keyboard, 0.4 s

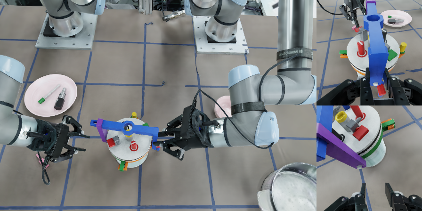R -199 694 259, 56 81 16, -24 35 -91, 38. L 36 650 259, -79 60 13, 16 1 99, 27. Camera 801, 5 86 50, 100 -5 0

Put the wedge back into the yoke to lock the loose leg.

R> a47 f28 s22 i12 e4 j26 x1 L> x26
